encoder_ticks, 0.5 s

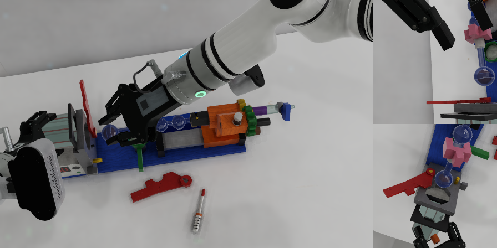R joints 91 88 2 50 2 42 69, 395 122 236, 0 73 -69, -93 -25 -26, 25. L joints -4 -109 -93 -100 138 -57 -263, 447 236 143, 69 -26 -68, -70 0 -71, 56. Camera 110 55 785, 45 -7 -89, -15 -99 0
3088,3053,2066,2618,2070,2528,2831,25,2001,804,986,916,3623,1404,-947,56

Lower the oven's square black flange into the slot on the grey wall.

3088,3053,2066,2618,2070,2528,2831,26,2009,811,1018,950,3619,1452,-941,15
